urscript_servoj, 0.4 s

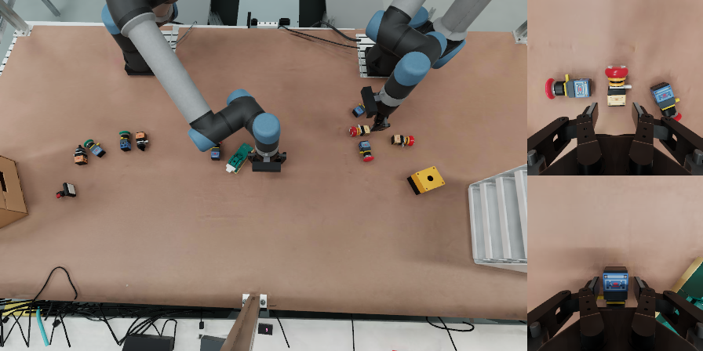R joints -142 -45 79 -124 -90 38, 489 27 28, -1 0 -100, -1 -100 0, 46. L joints -220 -97 140 -133 -90 42, 342 412 94, -1 1 -100, -99 -14 1, 46. Camera 835 35 937, -31 -2 -95, -2 100 -2
servoj([-2.4790, -0.7828, 1.3759, -2.1626, -1.5677, 0.6686]) # right
rq_move(117) # right
servoj([-3.8439, -1.6928, 2.4417, -2.3143, -1.5705, 0.7297]) # left
rq_move(117) # left

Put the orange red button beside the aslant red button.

servoj([-2.5162, -0.9309, 1.4390, -2.0789, -1.5680, 0.6297]) # right
rq_move(116) # right
servoj([-3.8528, -1.5848, 2.5043, -2.4861, -1.5705, 0.7205]) # left
rq_move(99) # left
